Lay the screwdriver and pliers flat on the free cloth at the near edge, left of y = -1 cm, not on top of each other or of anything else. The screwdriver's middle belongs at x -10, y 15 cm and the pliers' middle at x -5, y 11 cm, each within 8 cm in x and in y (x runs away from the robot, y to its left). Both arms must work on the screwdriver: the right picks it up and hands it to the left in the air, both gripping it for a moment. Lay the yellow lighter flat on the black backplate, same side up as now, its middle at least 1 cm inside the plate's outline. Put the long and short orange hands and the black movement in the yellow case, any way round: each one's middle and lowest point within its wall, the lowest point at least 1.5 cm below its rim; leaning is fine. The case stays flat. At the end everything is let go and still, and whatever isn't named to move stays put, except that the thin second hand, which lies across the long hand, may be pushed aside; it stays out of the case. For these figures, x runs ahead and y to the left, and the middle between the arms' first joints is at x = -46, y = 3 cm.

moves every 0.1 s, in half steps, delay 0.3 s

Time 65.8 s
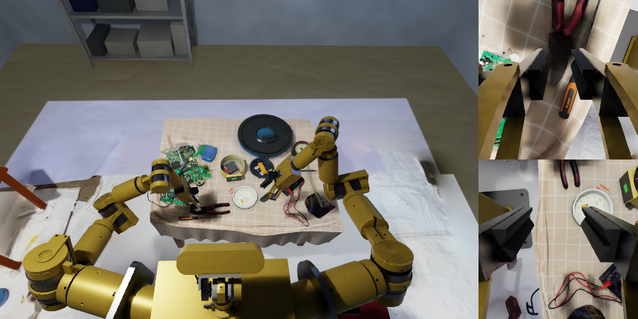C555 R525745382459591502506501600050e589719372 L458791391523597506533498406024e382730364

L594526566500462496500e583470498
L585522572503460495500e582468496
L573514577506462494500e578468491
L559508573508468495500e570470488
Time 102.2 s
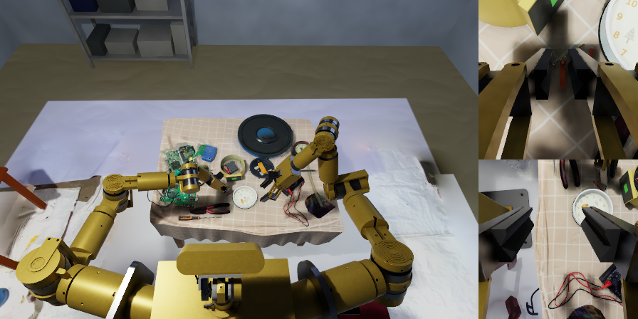C555 R525745382459591502506501600050e589719372 L487806423535590528568496427017e392709371

L505498503
L504500505
L504500505
L505500503
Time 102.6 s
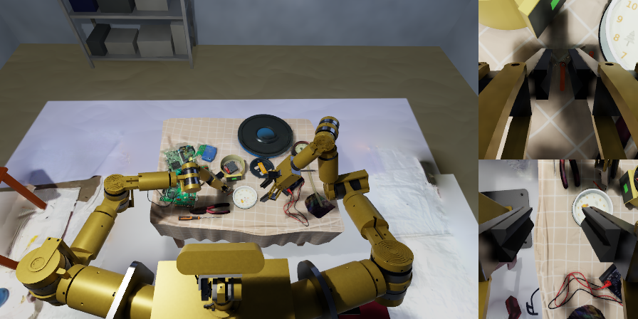C555 R525745382459591502506501600050e589719372 L488806423535590527568496427017e393709371

L505500503
hold
hold
hold
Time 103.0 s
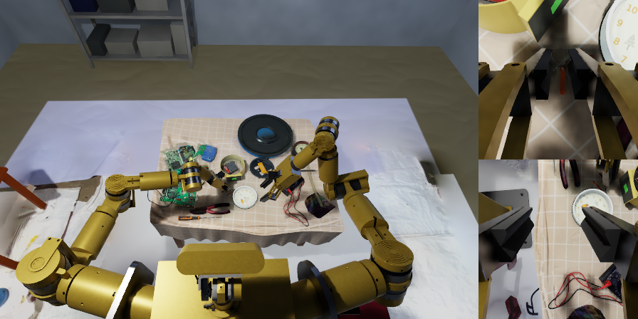C555 R525745382459591502506501600050e589719372 L489806424535590528568496427017e394709370

hold
L500494500
L500490500
L498492496
L495496492500502500500
L492500493
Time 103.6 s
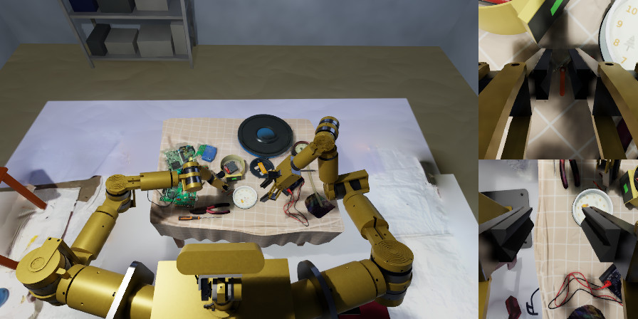C555 R525745382459591502506501600050e589719372 L489805424535590527568496427017e394709370

L493500496
L494500494500502500500
L494500494
L493500496
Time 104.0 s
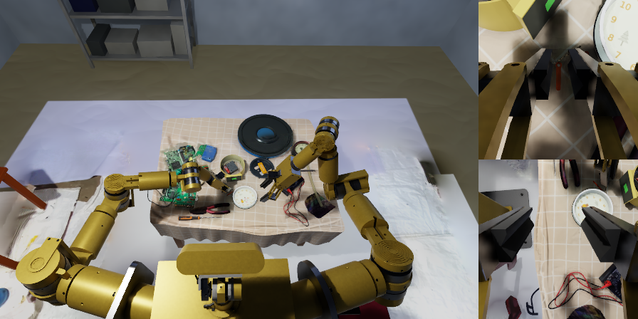C555 R525745382459591502506501600050e589719372 L488805422535590527567496426017e393709371

L495500497
L498500496502502501500
L498500496
L497500498
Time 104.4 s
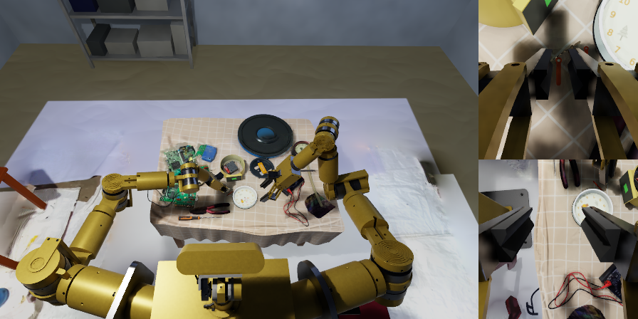C555 R525745382459591502506501600050e589719372 L487805421535590527566496425017e391709371

L497500498
L496500495
L496500495
L495500497500502500500
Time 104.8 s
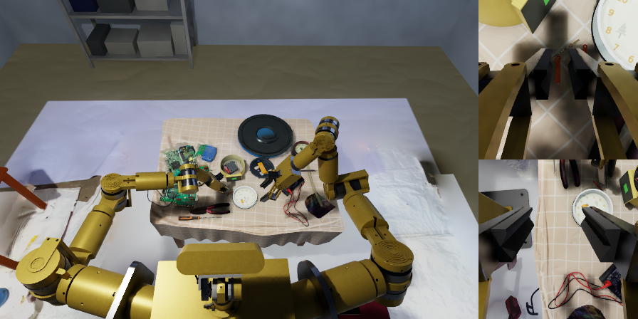C555 R525745382459591502506501600050e589719372 L487804421536590527566497425017e390709371

L497500498
L497500498
L496500495
L496500495
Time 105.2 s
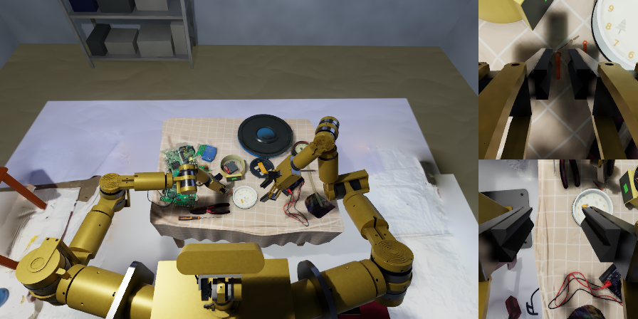C555 R525745382459591502506501600050e589719372 L486804420536590527565497424017e389709371

hold
hold
hold
hold
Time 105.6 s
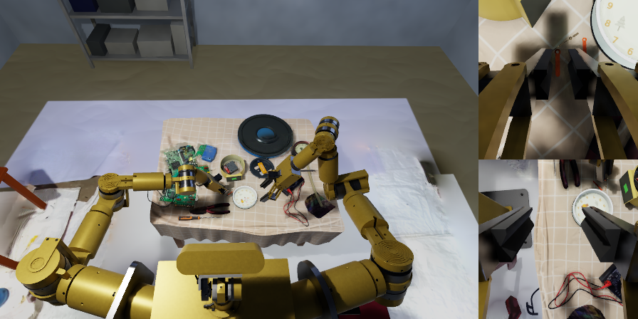C555 R525745382459591502506501600050e589719372 L485804419536590527565497424017e388709371

L499500502499502502495
L500500500499502502495
hold
hold
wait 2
